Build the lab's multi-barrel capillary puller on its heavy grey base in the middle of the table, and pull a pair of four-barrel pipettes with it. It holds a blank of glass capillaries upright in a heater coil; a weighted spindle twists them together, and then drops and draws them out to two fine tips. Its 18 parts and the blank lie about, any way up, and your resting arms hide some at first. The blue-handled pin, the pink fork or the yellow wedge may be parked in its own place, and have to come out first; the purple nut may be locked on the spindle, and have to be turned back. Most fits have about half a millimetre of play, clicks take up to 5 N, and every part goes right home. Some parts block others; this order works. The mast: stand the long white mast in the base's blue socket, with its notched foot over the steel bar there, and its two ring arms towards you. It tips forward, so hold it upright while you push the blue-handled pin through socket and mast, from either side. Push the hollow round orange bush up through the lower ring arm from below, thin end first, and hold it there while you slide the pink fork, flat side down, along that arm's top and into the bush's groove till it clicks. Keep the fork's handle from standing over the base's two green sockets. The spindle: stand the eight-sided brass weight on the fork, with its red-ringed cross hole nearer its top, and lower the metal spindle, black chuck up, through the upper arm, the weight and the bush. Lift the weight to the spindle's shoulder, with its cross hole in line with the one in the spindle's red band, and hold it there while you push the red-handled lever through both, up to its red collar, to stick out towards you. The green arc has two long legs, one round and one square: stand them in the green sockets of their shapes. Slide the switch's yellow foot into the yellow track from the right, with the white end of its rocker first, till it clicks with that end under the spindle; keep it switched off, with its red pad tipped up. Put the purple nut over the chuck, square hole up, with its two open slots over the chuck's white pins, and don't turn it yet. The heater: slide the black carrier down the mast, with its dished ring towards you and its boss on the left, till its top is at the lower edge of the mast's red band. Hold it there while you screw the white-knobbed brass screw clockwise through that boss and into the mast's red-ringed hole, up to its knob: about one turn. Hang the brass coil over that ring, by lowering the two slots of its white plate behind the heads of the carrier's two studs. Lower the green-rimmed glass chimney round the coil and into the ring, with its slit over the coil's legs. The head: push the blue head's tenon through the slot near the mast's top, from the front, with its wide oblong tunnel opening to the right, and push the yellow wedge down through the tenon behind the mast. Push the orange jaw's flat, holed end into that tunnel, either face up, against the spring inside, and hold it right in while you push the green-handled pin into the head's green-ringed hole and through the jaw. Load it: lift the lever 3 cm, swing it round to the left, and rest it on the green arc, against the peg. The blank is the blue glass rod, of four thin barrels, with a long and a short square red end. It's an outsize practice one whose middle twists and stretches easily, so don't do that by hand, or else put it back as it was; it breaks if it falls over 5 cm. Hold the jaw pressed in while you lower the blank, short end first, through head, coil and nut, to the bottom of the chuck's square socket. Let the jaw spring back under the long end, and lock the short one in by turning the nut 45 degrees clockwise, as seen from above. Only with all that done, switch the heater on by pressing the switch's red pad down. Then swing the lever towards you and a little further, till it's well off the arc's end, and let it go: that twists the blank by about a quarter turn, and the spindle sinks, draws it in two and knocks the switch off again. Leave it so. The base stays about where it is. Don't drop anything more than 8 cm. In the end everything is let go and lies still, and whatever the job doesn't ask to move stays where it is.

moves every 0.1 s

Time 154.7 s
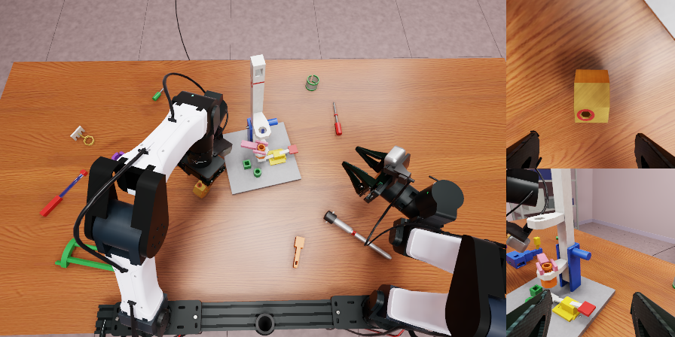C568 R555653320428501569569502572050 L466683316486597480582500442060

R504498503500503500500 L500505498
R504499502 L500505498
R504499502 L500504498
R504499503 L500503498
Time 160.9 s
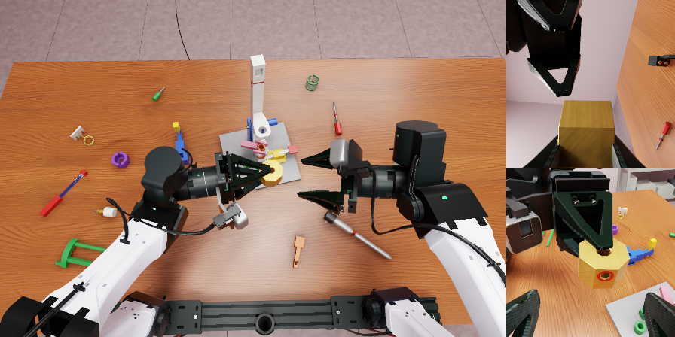C568 R522630296405529516517503598064 L509632301598503517499600492027

R496491496502497502500 L502478487511506497490
R496491496502497502500 L501484490507504498490
R496491496502497502500 L501485491507504498490
R496491496502497502500 L501485492507503498490
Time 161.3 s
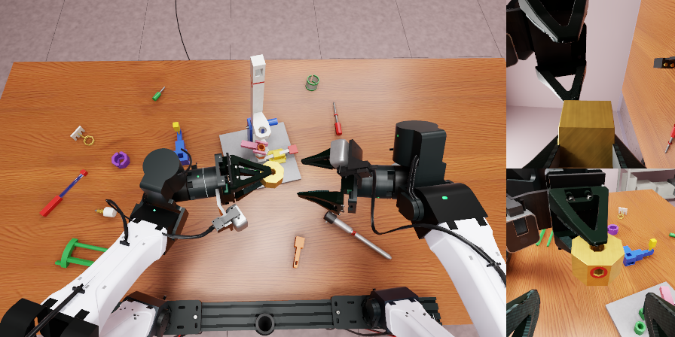C568 R522630296405529516517503598064 L509631300599501516499600495027

R496491496502497502500 L501485492506503499490
R496492496502497502500 L501485492506503499490
R497494497501498502500 L501484492507503498490
R499496498 L501482492508503498490
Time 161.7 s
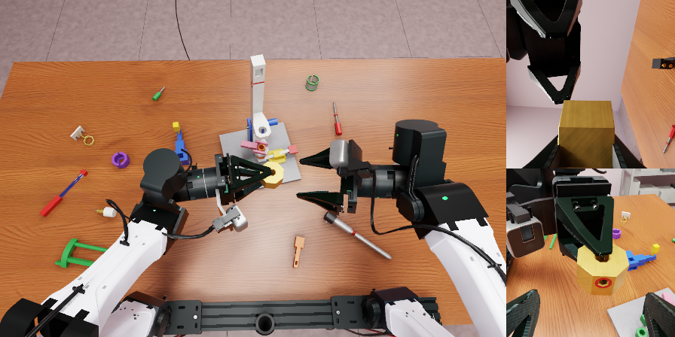C568 R521628295405527514515501599064 L509632300599502516499600494027

R499498499 L501483492507503498490
L501484492507503498490
L501484492507503498490
L501484492506503498490
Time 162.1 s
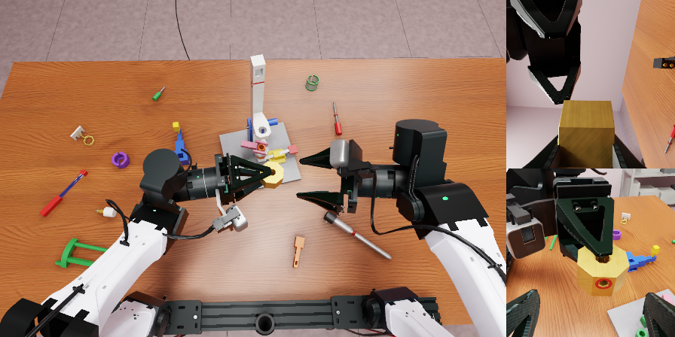C568 R521628295405527514515501599064 L509632300599502516499600494027

L501484492506503498490
L501484492506503498490
L501484492506503498490
L501484492506503498490
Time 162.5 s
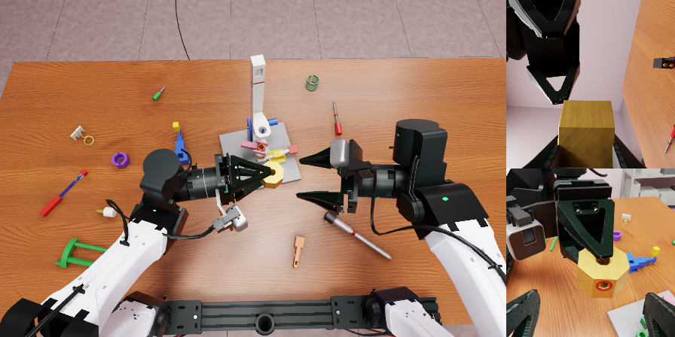C568 R521627295404526514515501599064 L509631300599502516499600495027

L501484492506503498490
L501485493506503499490
L501489495504502499490
L501493499503501500490
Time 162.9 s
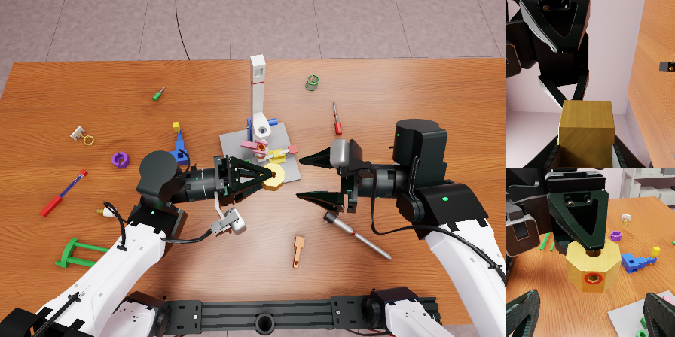C568 R521627295404526514515501599064 L509629298599500513500600498027

L501495501
L501494501
L500494501
L500493501
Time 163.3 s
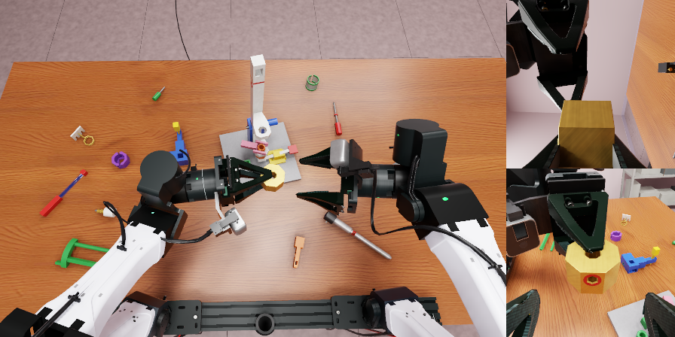C568 R521627295404526514515501599064 L509629298599500513500600498027

L500493501
L500494502
L500494502
L500494502
L500494502
L500494502
L500494502
L501494502
L500493502
L501493502
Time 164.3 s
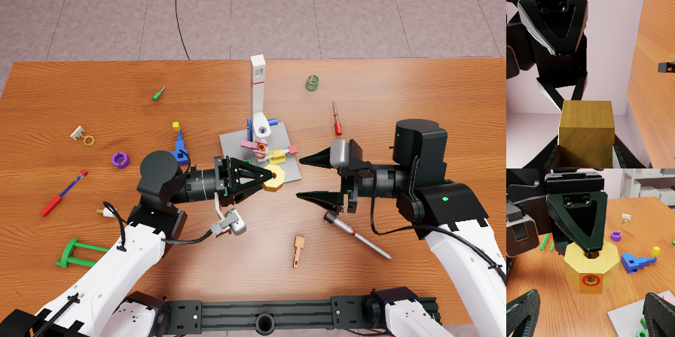C568 R521627295404526514515501599064 L509629298599501513500600498027

L501493502
L501494502
L501494502
L500494502
L500494502
L501494502
L501494502
L501494502
L500494502
L500494502
L500495502
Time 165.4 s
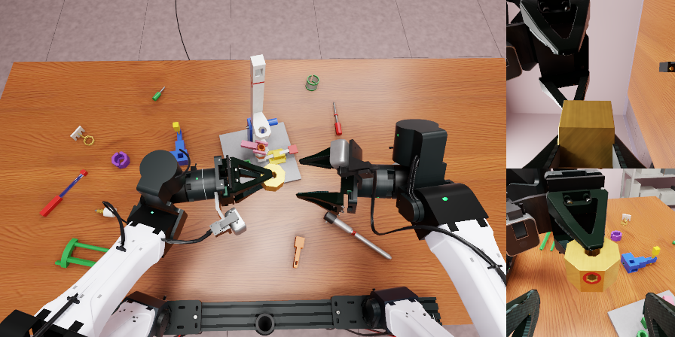C568 R521627295404526514515502599064 L510628298599500513500600499027

L500495502
L500496502
L500496502
L500496502
L500496502
L500497501
L500497501
L500497501
L500497501
L500497501
R496501501 L500497501
R492503501 L500497501
R488506501498500501500 L500498501
R486509503496501500500
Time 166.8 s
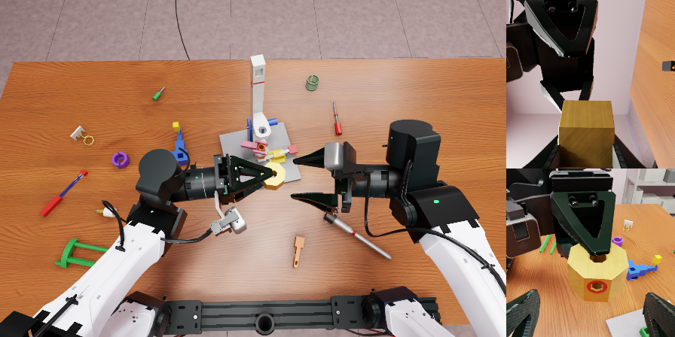C568 R517627295403524512511497599064 L510627298599500513500600500027

R485511504494502499500
R483512506494503499500
R482513508494504498500
R481514509493505498500
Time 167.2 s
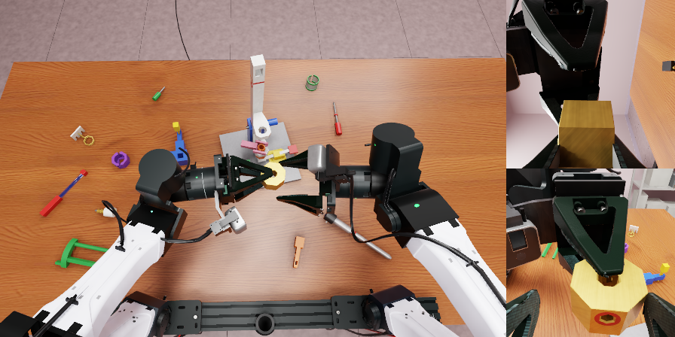C568 R511629294403522509509497600064 L510627298599500513500600500027

R488511509493506498500
R496510509493506497500
R500508508495505497500
R501506508497504498500
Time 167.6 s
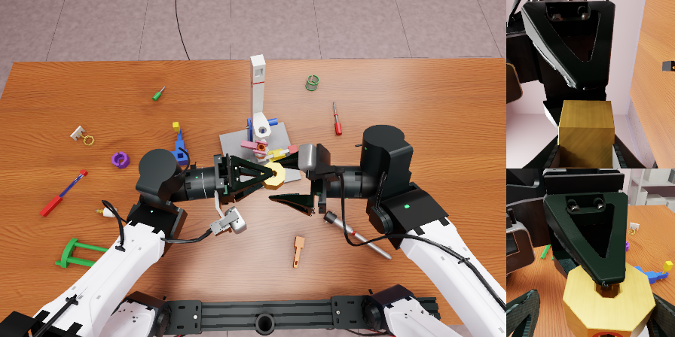C568 R509630295403523510510500599064 L510627298599500513500600500027

R501505507497504498500
R501505506497503498500
R501505506497503498500
R501505506498503498500
R501504506498503498500
R501504506498503498500
R501504506498503498500
R501504506498503498500
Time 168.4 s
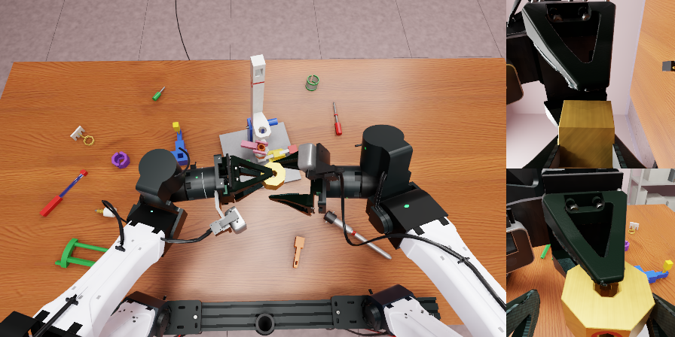C568 R509631295403523510511501599064 L510627298599500513500600500027

R501504506498503498500
R501503506498503499500
R500500505
R500499503
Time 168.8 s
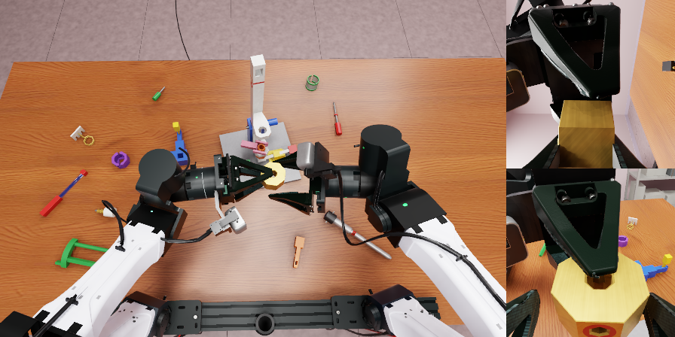C568 R509632296404525512513503599064 L510627298599500513500600500027

R500499502
R500498502
R500498502
R500498502
R500498501
R500498501
R500498501
R500498501
R500498501
R500498501501500500460
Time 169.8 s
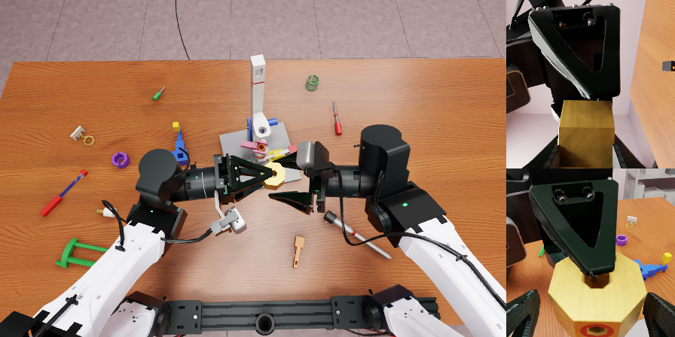C568 R509632296404525512514503599054 L510627298599500512500600500027

R500498501501500500460
R500498500501500500460
R500498500501499500460
R500498500501499500460
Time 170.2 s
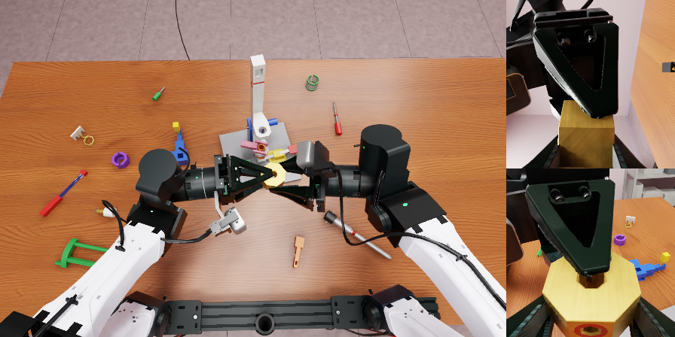C568 R509632297404525513514503599044 L510627298599500512500600500027

R500498500
R500498500
R500498500
R500498500
R500498500
R499498500
R499498499
R500498499
R500498499
R500498499
R499498499
R500498499
R500498499
R500498499
R500498499
R500498499
R500498499
R499498499
R499498499
R500498499
R500498500
R500498500
R499498499
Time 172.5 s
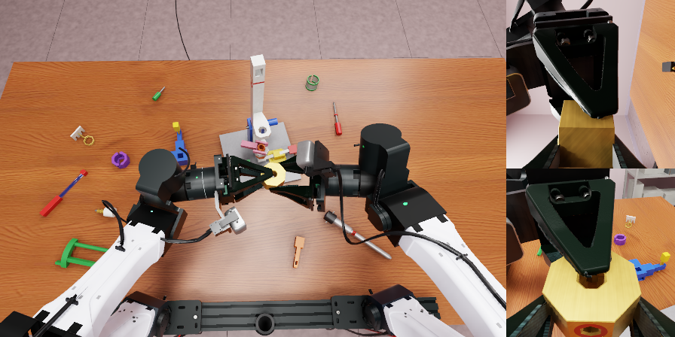C568 R509632297404526512514503599044 L510627298599500512500600500027

R499498499
hold
R500498499 L500504499499501500490
R500498499 L501507497498502500490
L501507497498502500532
R499498499 L501507497497502501532
R499498499 L500508497497501501524
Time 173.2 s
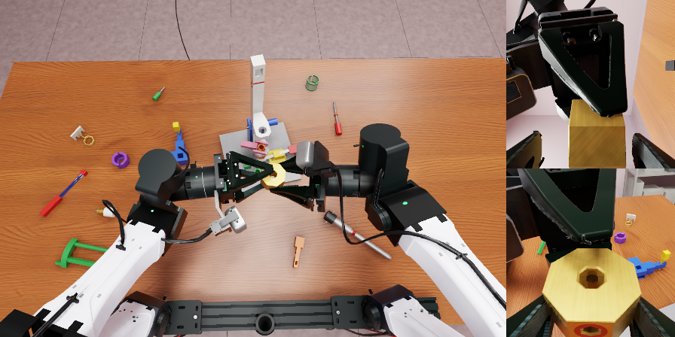C568 R509633297404526512514503599044 L510627298599499512501600502057

R499496499 L500509497496501501500
R499496499 L500510497496501501500
R499496499 L500510496496502501500
R499496499 L488512494495502501500
R499496499 L477515491494502501500
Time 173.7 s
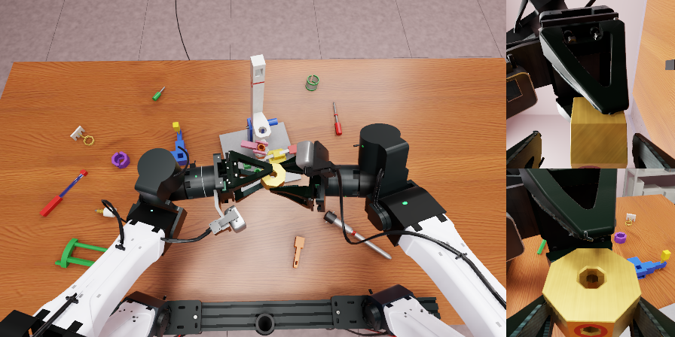C568 R509633297404526512514503599044 L508626299599499513501600503057

R499496499 L466515492492500501500
R499496499 L463518492488500500500
R501503507501503501490 L466525501477496498500
R503511515501506501490 L470531508468493495500
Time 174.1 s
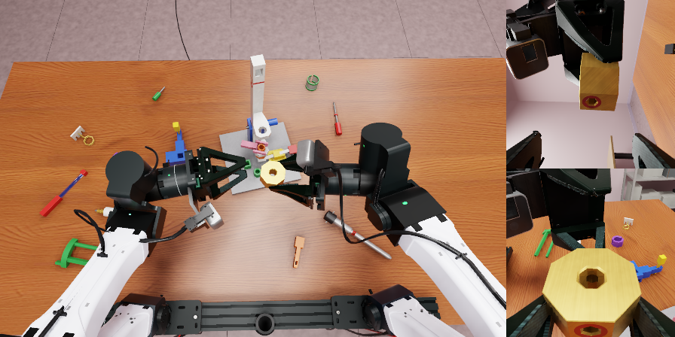C568 R509631298404524514514499599044 L497625301598498521503600498057

R509529528498511499490 L470536515458489491500
R514548537493516497490 L467542521450486488500
R523560546492522497490 L463547522444483483500
R529563548493526497490 L461547521443481479500
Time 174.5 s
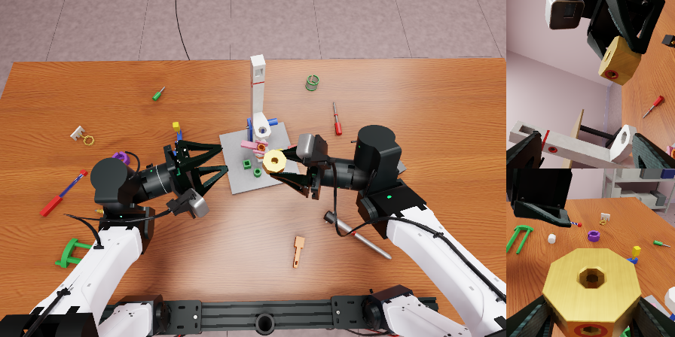C568 R511642309406523526526496596044 L485632310593497538518592464057

R533561542492527498490 L459547518442480475500
R535558536491526498490 L457546516443480472500
R530548529492523499490 L456544511446480468500
R525540524493520500490 L456544507448480466500
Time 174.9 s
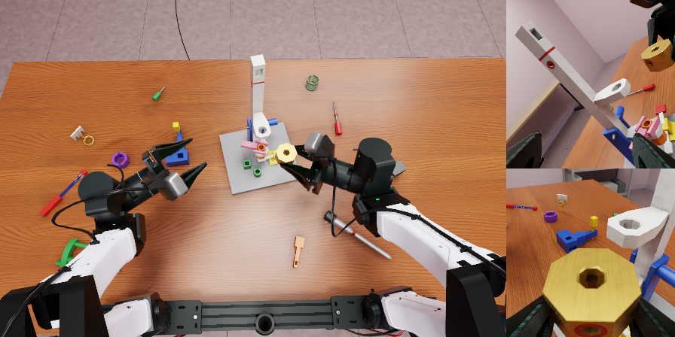C568 R519657320414524545546499589044 L471640317581496559549560437057

R509530521494515500490 L461543503451482465500
R496525521494511500490 L465538500457483466500
R486520522495508499490 L472533497465487470500
R478514523497506499490 L478530495471489474500
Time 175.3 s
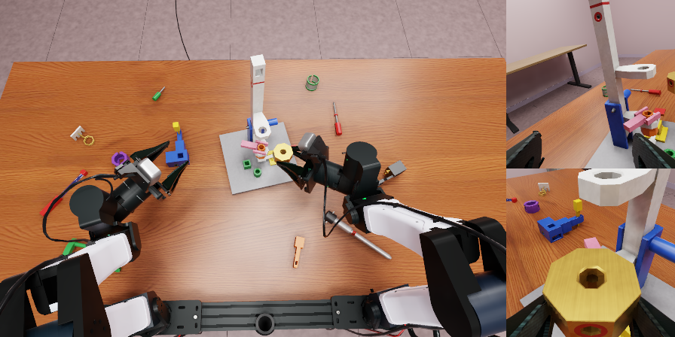C568 R517667325418528550553504585044 L459646319568496573572520434057

R476504527501505500490 L488526493478494482500
R476499530503506501490 L495523492484497488500
R478500528502506501490 L499520492488499493500
R480502526501505501490 L500520491490499495500
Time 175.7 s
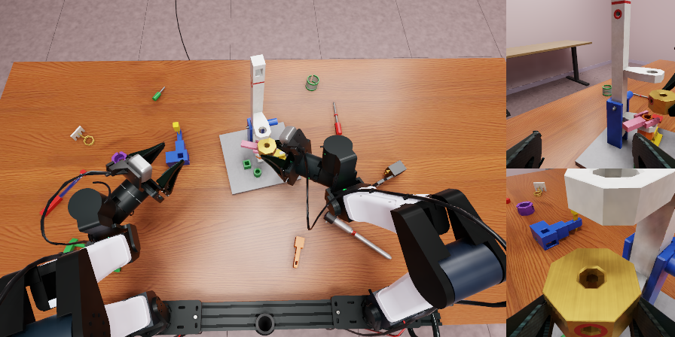C568 R508669331418528550553503585044 L457648320565497576576507435057

R489499520501505501490 L500520491491499496500
R496495515502505501490 L500519491492500497500
R501492511502505501490 L500519491492500497500
R500492511502504501490 L500519491493500497500
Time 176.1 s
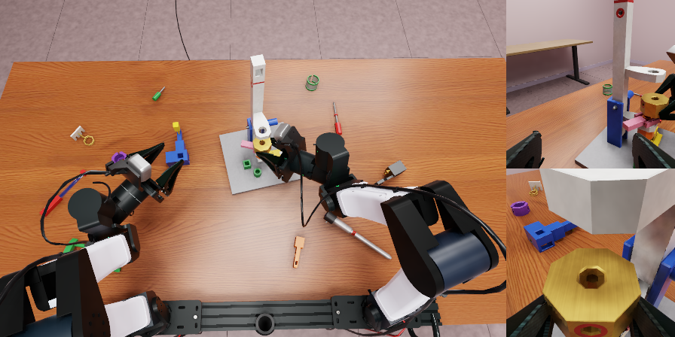C568 R506671333419529551554504584044 L457648320565497576576506436057

R500492510502504501490 L501518490493500497500
R500492510502504501490 L501519490492500497500
R500493509502503500490 L501519490492500497500
R500493508502503500490 L501519490492500497500
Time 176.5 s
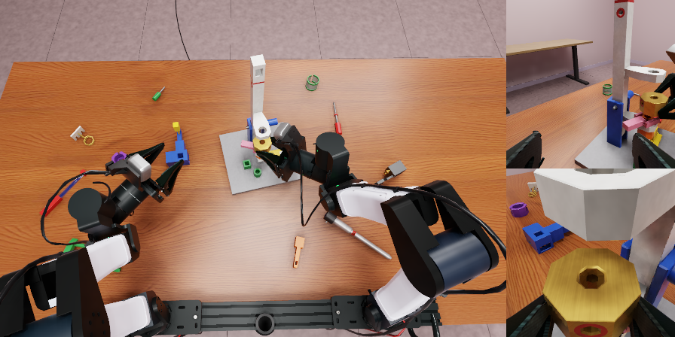C568 R506670333419528551554504584044 L457648320565497576576505436057

R500493508502503500490 L501518490493500497500
R500494508502503500490 L501518490493500497500
R500494508502503500490 L501518490493500497500
R500494508502503500490 L501519490493500497500
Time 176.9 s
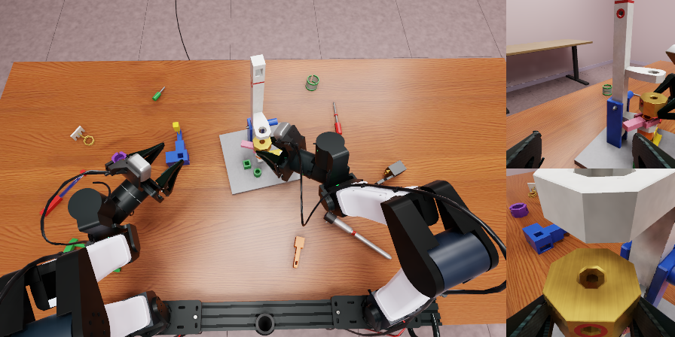C568 R506670333419528551554504584044 L457648320565497576576505436057

R500494508502503500490 L501519490493500498500
R500494508502503500490 L501520491492500498500
R500495506502503500490 L501520491492500497500
R501497504 L501517490494500498500
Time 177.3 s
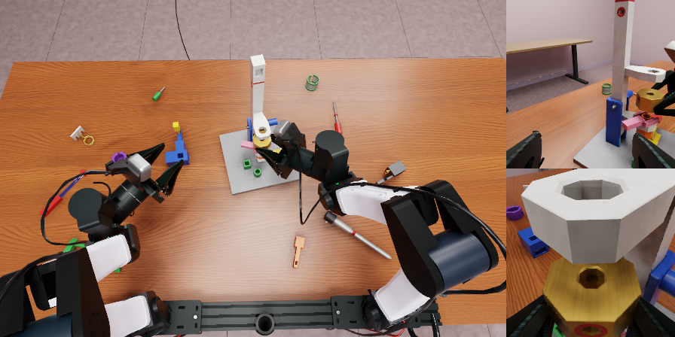C568 R506669335420528553556502583044 L457649320565497576576504436057

R501499502 L501517490494500498500
R501498502 L501518491494500498500
R500498501 L501518490494500498500
R500498501 L501518491493500498500
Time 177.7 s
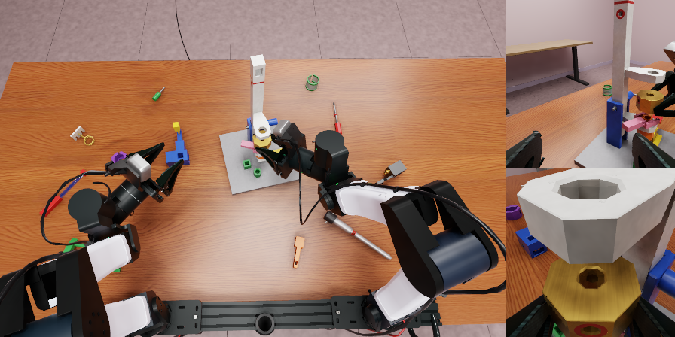C568 R506669335420528554556502583044 L457648320565497576576505436057

L501519491493500498500
R500498501 L501519490493500498500
L501518490493500498500
L501518490493500498500
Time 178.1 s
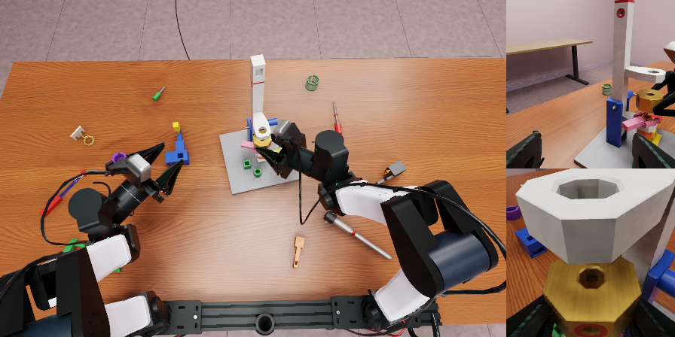C568 R506669335420528554557502582044 L457648320565497576576504436057

L501518490493500498500
L501517490494500498500
L501517490494500498500
R499503500 L501517490494500498500
R499507500 L501517490494500498500
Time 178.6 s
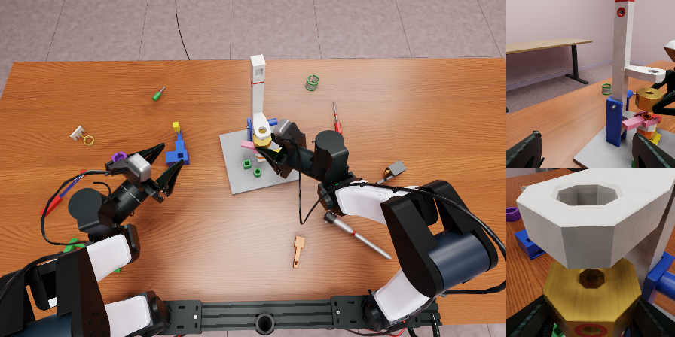C568 R505669336420526554557501582044 L457649320565497576576504436057

R499512499 L501517490494500498500
R501517498 L501517490494500498500
R501517498 L501517490494500498500
R502516497 L501518490494500498500
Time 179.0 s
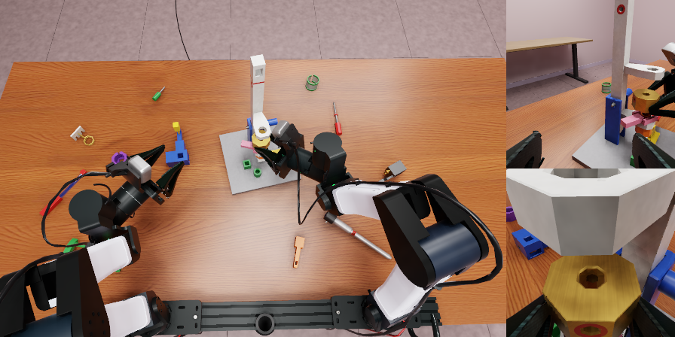C568 R505671336420525555557501582044 L457650319564498577577502436057

R502515497 L501514493495500498500
R502513496 L501509496497501499500
R502511496 L501507497497501499500
R502510496 L501507497497501499500
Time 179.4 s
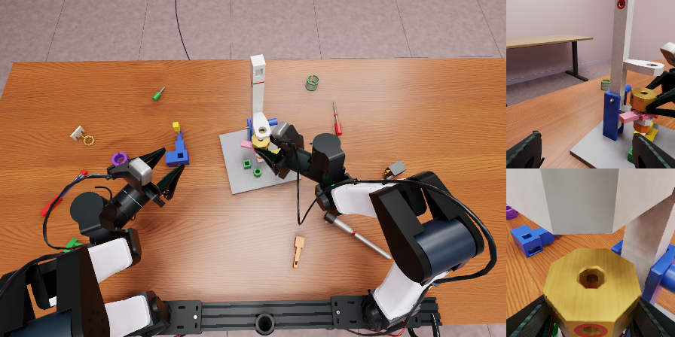C568 R505672336420525555557501582044 L457651318564499577577501436057

R502509495 L501507497
R502509495 L501507497
R502509495 L501507497
R502510495 L501507497
R503509496 L501507497497500499500
R503510495 L501506497
R502510495 L501504498
R503510495 L501503498
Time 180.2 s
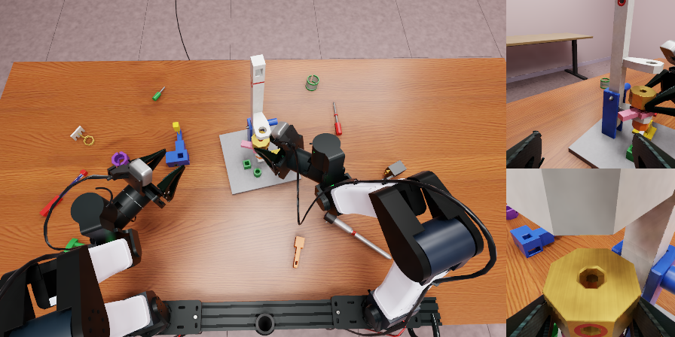C568 R505672336420525555557501582044 L457652318564500577577500436057

R503509495 L501503498
R503509495 L501503498
R503509495 L501502499
R503509495 L500502499
R503509495 L501502499
R502509495 L501502499
R502508496 L500502499
R502506497 L501502499
R501504498 L501502499
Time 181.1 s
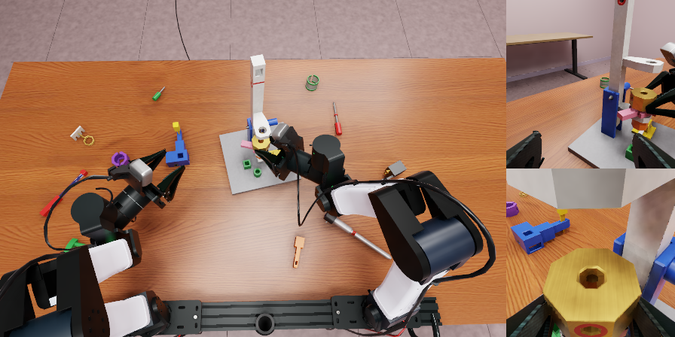C568 R505673336420526554557501582044 L457652318564500577577500436057

R501504498 L500502499
R501504498 L501502499
R501504498 L501502499
R502504498 L500502499
R501504498 L501502499
R501503499 L501502499
R501502499 L501502499
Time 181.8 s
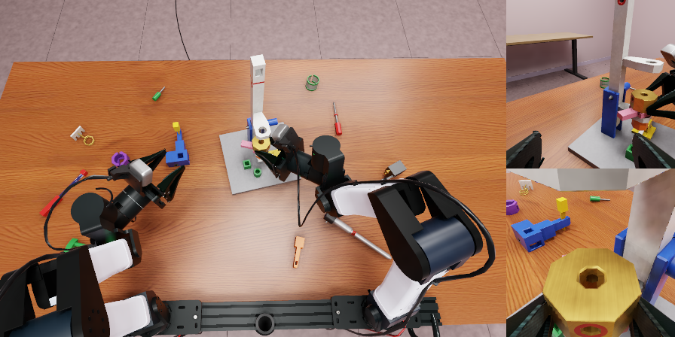C568 R505674335420527554557502582044 L457652318564500577577500436057

L500502499
L500502499
L501502499
L501502499
L500502499
L501502499
L501502499
L500502499
R501505499499500500490
R501510497497500499490
R501510497497500499532
R501509497497500499532 L501502499
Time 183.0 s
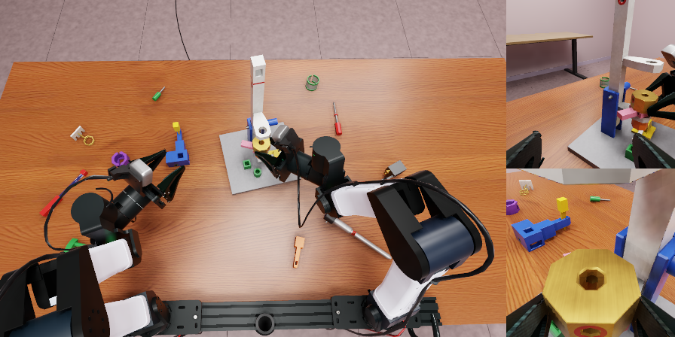C568 R505674335420526554557501582061 L457652318564500577577500436057

R501510497497500499527
R501511497496500499500
R501511497496500499500
R501512497496500498500
R511509489495500498500
